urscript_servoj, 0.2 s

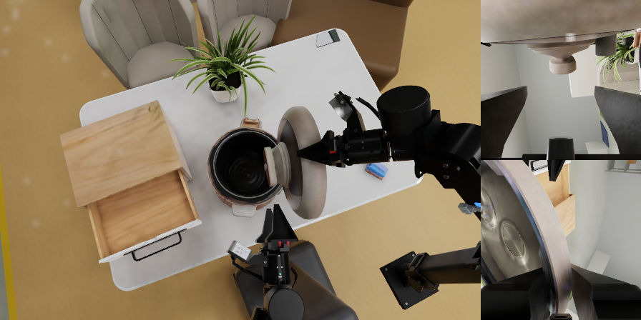R joints 23 96 118 -62 -28 51, 370 -27 556, 39 72 -57, 8 59 80, 16. L joints -45 57 29 29 -23 -85, 298 61 453, 93 -36 -1, 4 12 -99, 70. Camera 271 151 1064, 26 -11 -96, -39 -92 0
servoj([0.3949, 1.6812, 2.0532, -1.0756, -0.4948, 0.8882]) # right
rq_move(206) # right
servoj([-0.7851, 0.9944, 0.5058, 0.5005, -0.3981, -1.4753]) # left
rq_move(41) # left

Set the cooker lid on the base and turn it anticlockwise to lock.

servoj([0.3946, 1.6812, 2.0524, -1.0753, -0.4954, 0.8882]) # right
rq_move(255) # right
servoj([-0.6676, 1.0810, 0.5272, 0.5730, -0.2184, -1.5451]) # left
rq_move(37) # left
